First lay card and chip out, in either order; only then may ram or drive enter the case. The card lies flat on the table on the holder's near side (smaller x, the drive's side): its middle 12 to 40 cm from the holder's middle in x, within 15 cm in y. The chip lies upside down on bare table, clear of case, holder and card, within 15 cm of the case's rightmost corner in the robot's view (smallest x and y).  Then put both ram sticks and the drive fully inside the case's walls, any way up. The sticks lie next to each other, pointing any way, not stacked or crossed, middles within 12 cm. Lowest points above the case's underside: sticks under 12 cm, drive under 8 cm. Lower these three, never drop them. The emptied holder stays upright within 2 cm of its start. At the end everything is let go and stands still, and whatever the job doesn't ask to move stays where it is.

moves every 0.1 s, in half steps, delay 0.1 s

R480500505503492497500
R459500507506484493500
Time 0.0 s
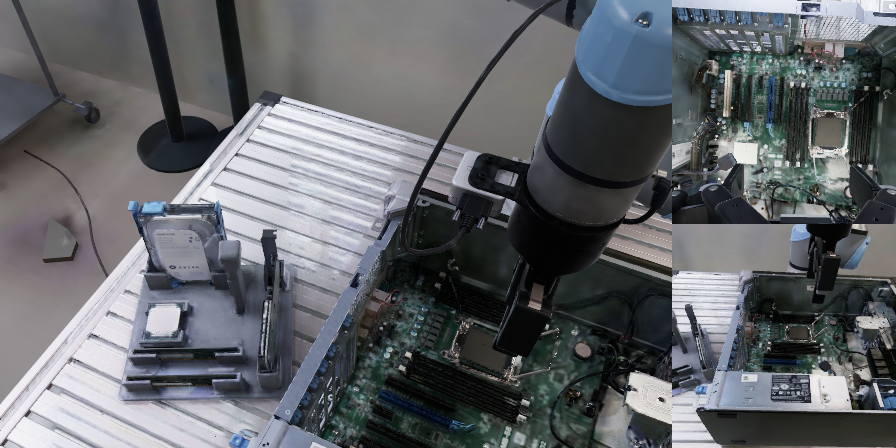C549 R548624326498600502538499592087

R420498517509470485500
R385498523512458479500
R351498530518444472493
R325498535521434469493
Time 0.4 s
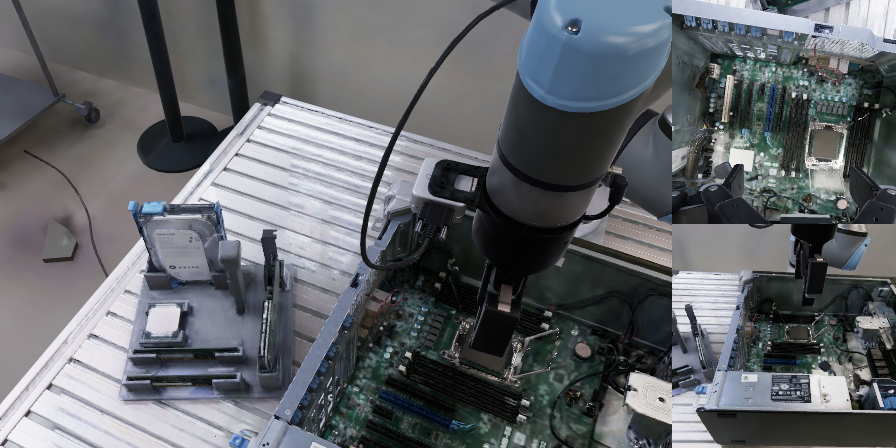C549 R536623329505600507523492597087

R306498542524428465490
R296498544525424462490
R290498545525422462492
R288498546524420461494
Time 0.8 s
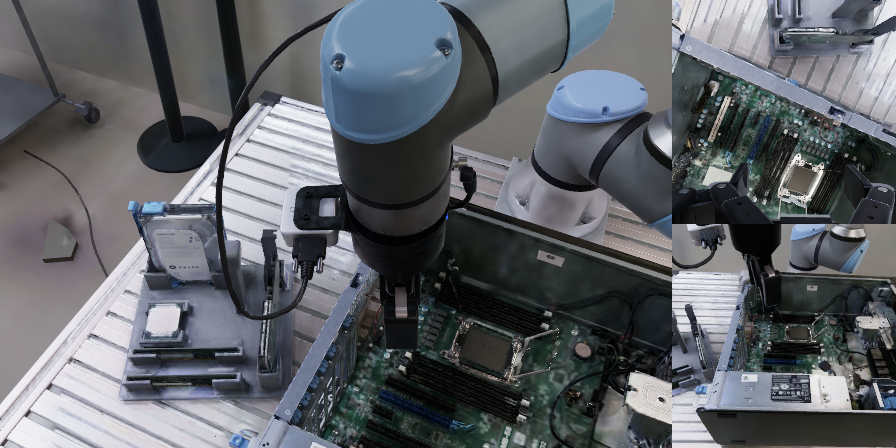C549 R516623333514597519495482598078

R286498547524420461493
R286498547526420460494
R286500547526420460493
R286502547527418462494
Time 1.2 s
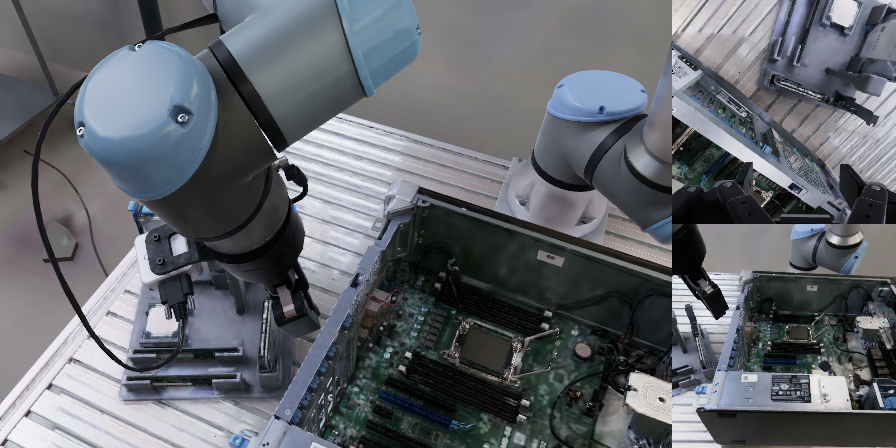C549 R490623338520592534460476588072

R290514549528414459493
R294528550528410456494
R315558551531406453495
R334586551533402452500
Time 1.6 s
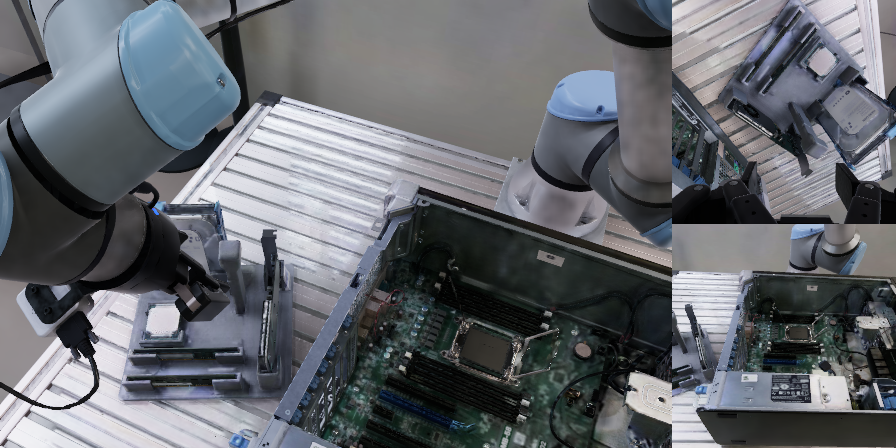C549 R465625344520583552427477565066

R375624548533402452500
R409654546533402452500
R440660538528410456500
R465658534527420462500
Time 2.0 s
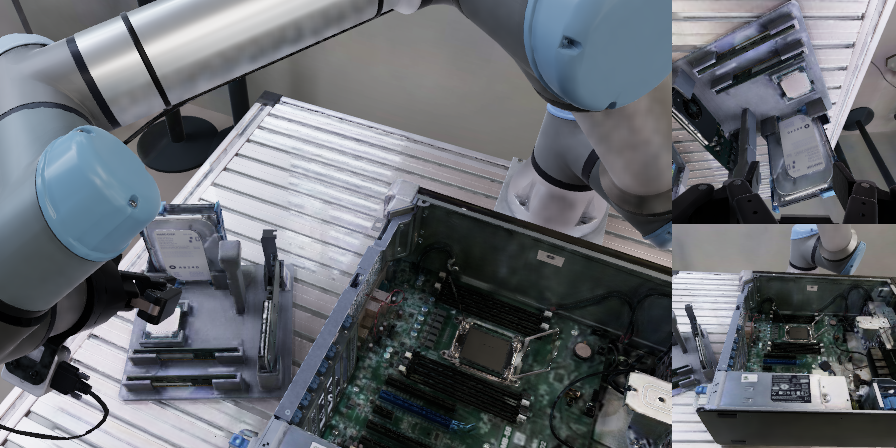C549 R450642350508571570403489523064

R479628527521438469500
R489600518516452477500
R494566511510470484500
R496540506507482490500
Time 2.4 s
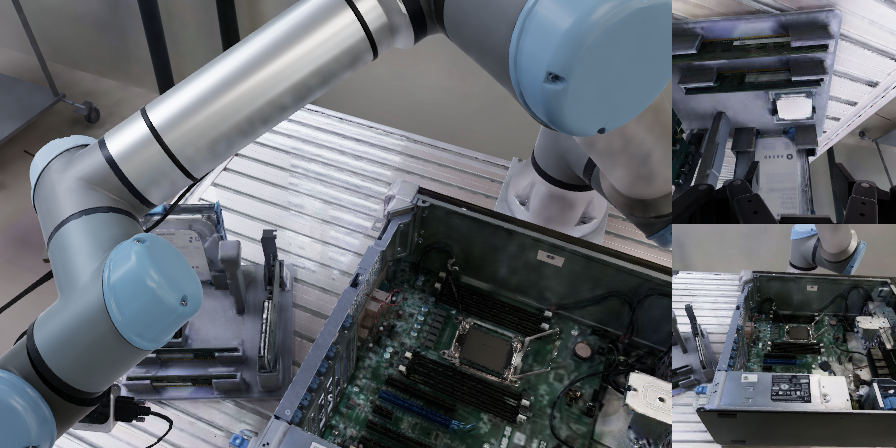C549 R448655353500565576400499501064

R499522503505490496500
R501510502
R500506500
hold
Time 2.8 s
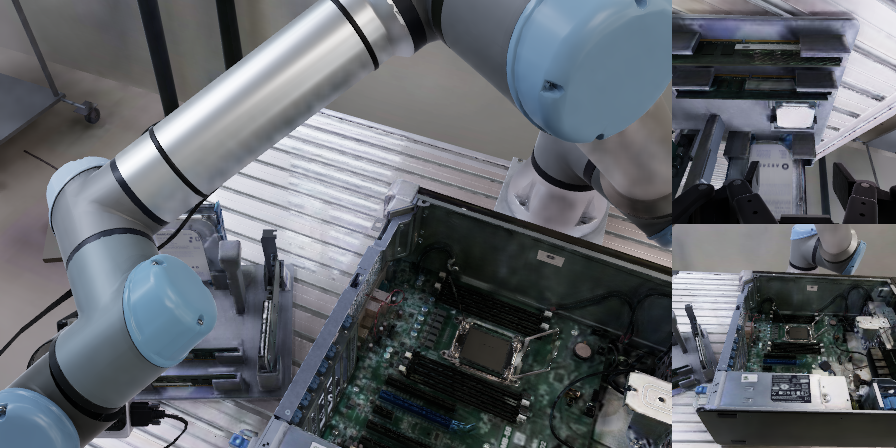C549 R448657353498564577400500498064

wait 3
R500514509
R500528515
R497554532
R495578546
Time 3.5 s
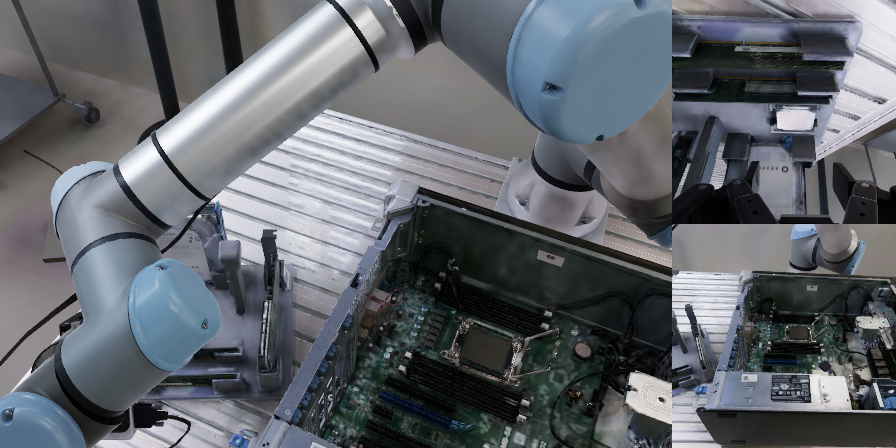C549 R448660354498564577400500497064

R496586544
R497588537
R498574525
R499560516
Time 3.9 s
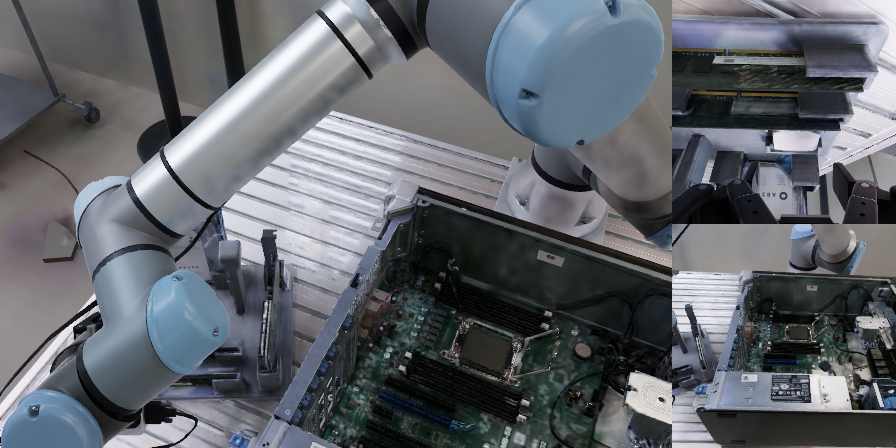C549 R447670359498564577400500497064

R500540509
R498524505
R499512503
R499506503
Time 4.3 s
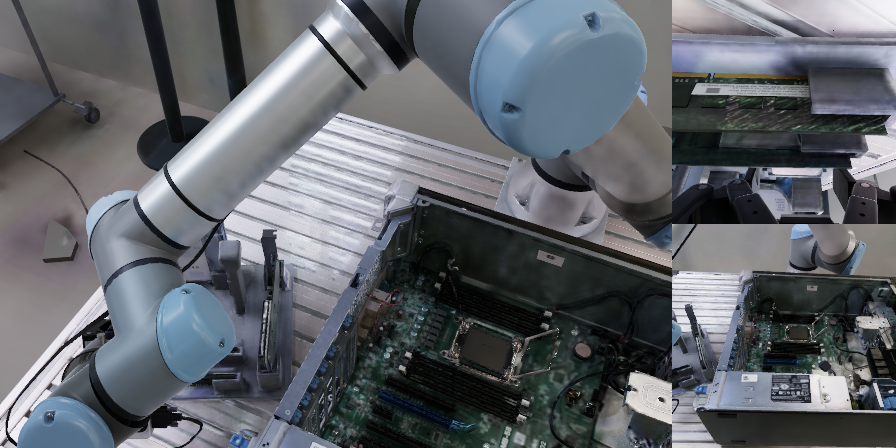C549 R447674359498564577400500497064

R499502503499502498460
R499500503500502500460
R499500503500502500460
hold
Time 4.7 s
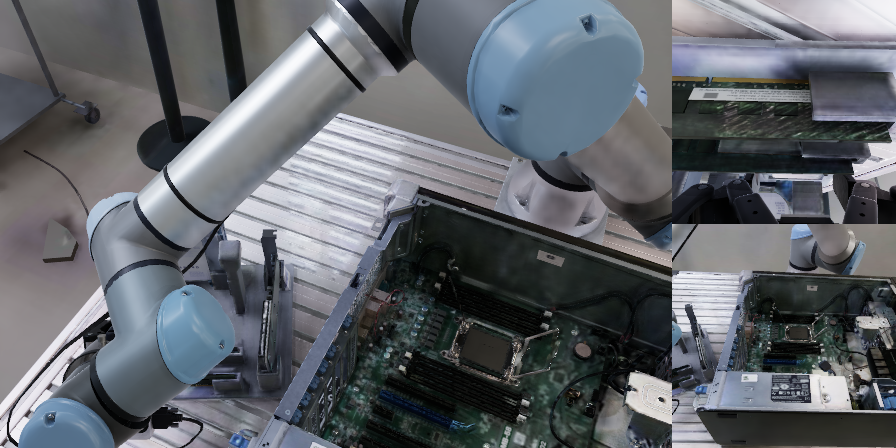C549 R447674359498564577400500497052

R498498501498502501460
R498498501498502501460
R498498501498502501460
R498484501500500500460
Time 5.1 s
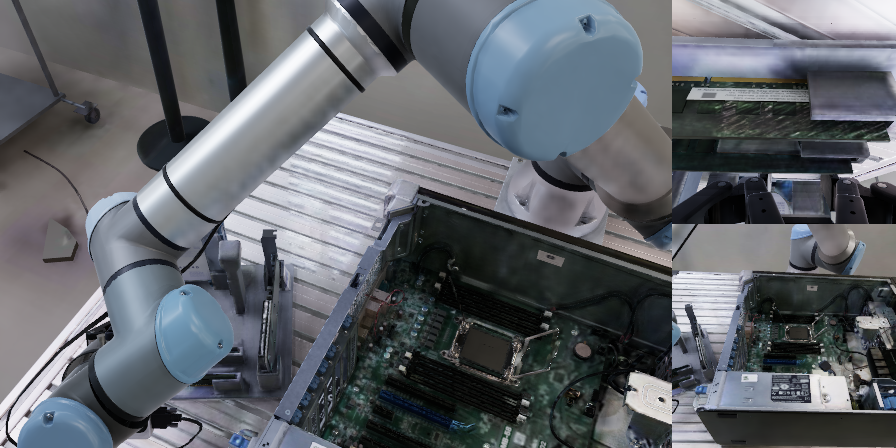C549 R447674360498564577400500498045

R500470500
R500430500488498497490
R498390496473498495490
R499352494456496489490
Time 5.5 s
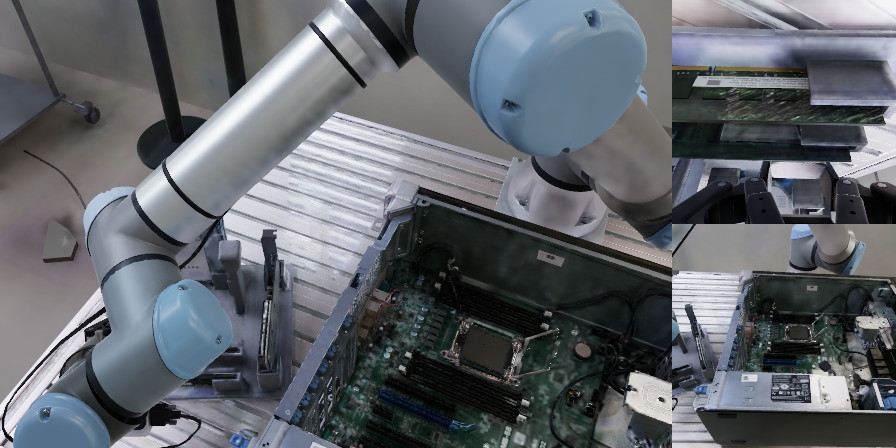C549 R447670359499566575400501497045

R501324493441494487490
R504304494431492483490
R507294497425490484490
R531298515419490482490
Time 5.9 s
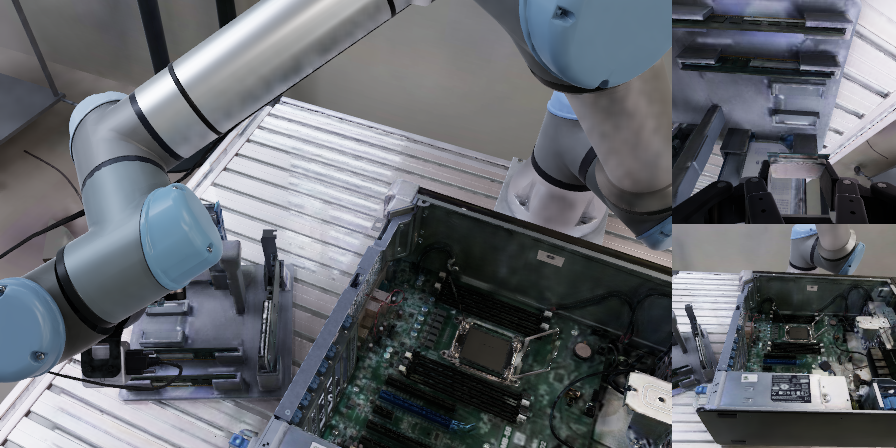C549 R447650359502582557400506495045

R552304533415490482490
R588344563418490484490
R619382589423490485490
R641424607431492488490
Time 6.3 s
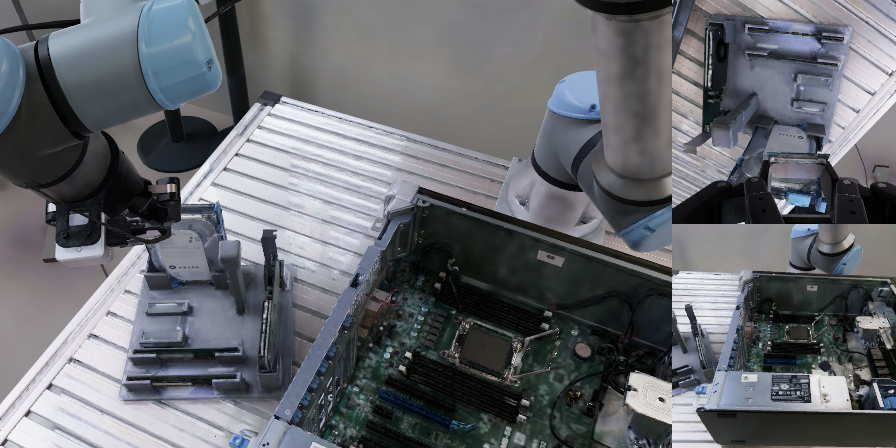C549 R454628364508596527401512488045

R655454619438492489490
R660474625442494489490
R664486630445494490490
R667492631447494489490
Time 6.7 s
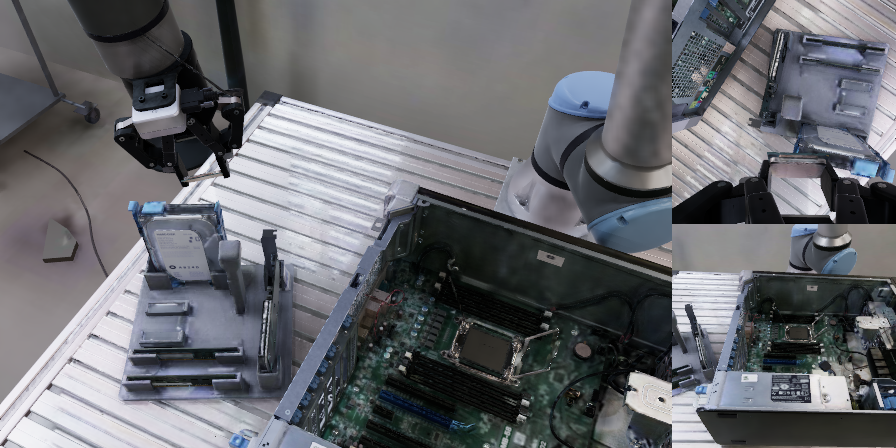C549 R475622381514599499403513481045

R669496630449494490490
R669500630447494489490
R670502627445494490490
R667524617434494486490
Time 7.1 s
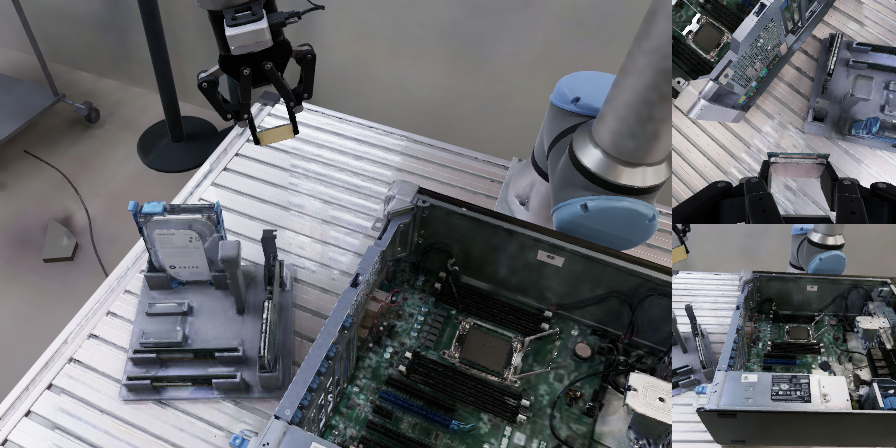C549 R495622397519596478404514476045

R666544609423492485490
R651582581410492481490
R637610559399490480490
R612640528391490477490
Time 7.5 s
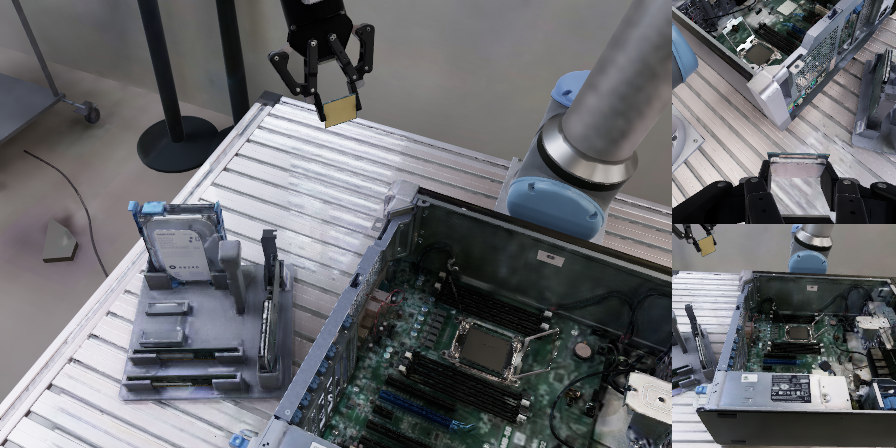C549 R512629408527584452406513468045

R596658507386490477490
R578668493389490478490
R569670486393492478490
R551658486417494483490
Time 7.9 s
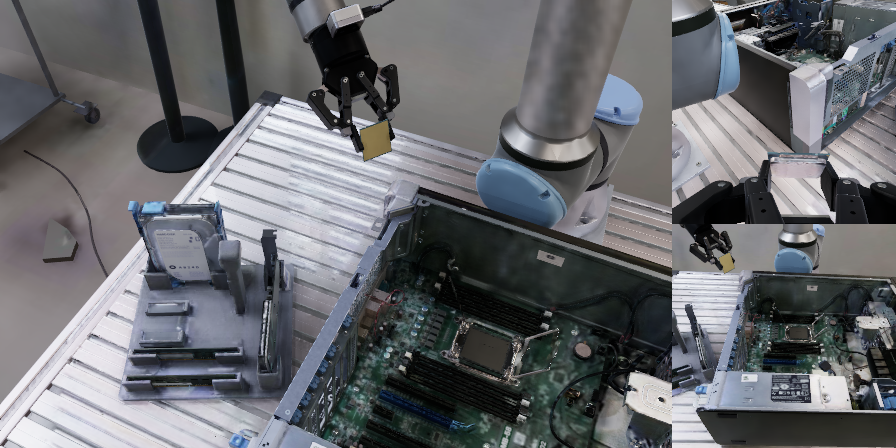C549 R523649410538551423409506459045

R536644488441496487490
R520626491464498494490
R513612494481500498490
R507588497491500500490
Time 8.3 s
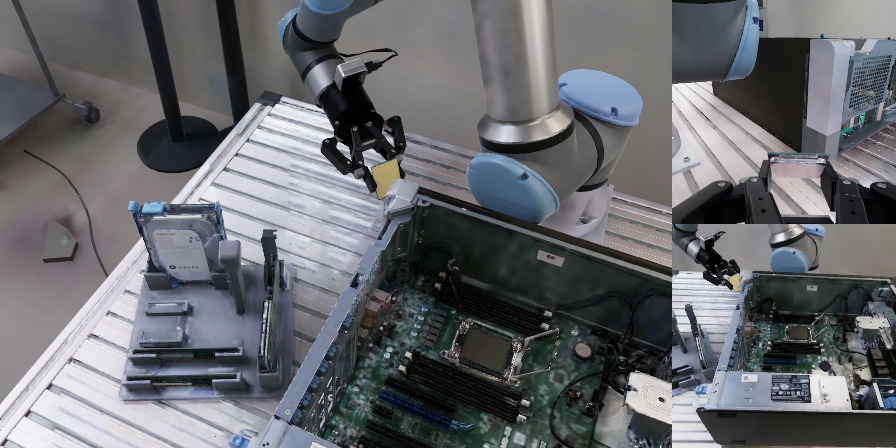C549 R527667408541529414410500457045

R504568498
R502544499
R500526500
R500514500500500500521
